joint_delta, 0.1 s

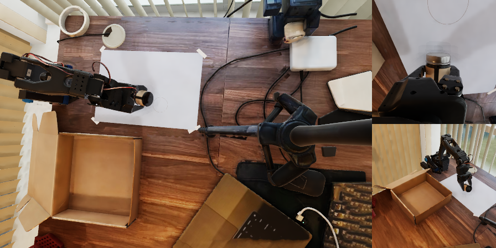R joints 8 4 16 55 93, 233 -26 36, 26 -2 -97, 13 99 2, 38. Camera 446 -102 609, -16 4 -99, 98 10 -15

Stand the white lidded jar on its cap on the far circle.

R502417621354504489
